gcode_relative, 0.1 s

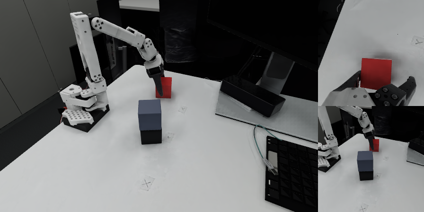R 132 197 40, 23 35 -91, 36 -89 -26, 76. Camera 326 -288 353, -31 72 -62, 92 39 -1

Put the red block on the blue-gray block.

G91 G1 X0.0 Y0.0 Z0.0 A0.0 B0.0 C0.0 S60.7
